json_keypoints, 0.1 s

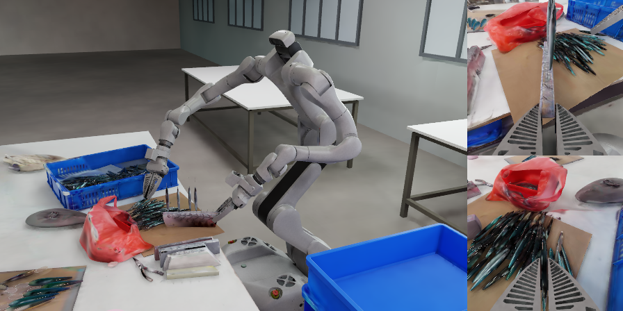R 622 -129 56, 49 43 -76, 63 -77 -3, 10. L 411 173 42, 65 -29 -70, -41 -91 0, 25. Base. Camera 1010 1639 895, -40 -85 -34, -91 42 0
{"right": {"points": [562.6, -180.6, 146.3, 612.2, -117.2, 56.0, 631.4, -140.7, 55.1]}, "left": {"points": [332.8, 207.2, 126.3, 401.3, 151.8, 41.8, 419.9, 193.2, 41.9]}, "base": [0.0, 0.0, 0.000]}

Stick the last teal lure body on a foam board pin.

{"right": {"points": [553.3, -163.7, 173.6, 611.0, -100.8, 88.6, 621.3, -117.7, 85.5]}, "left": {"points": [332.9, 207.1, 126.5, 402.6, 154.7, 41.8, 418.7, 190.6, 41.9]}, "base": [-0.2, 0.3, 0.000]}
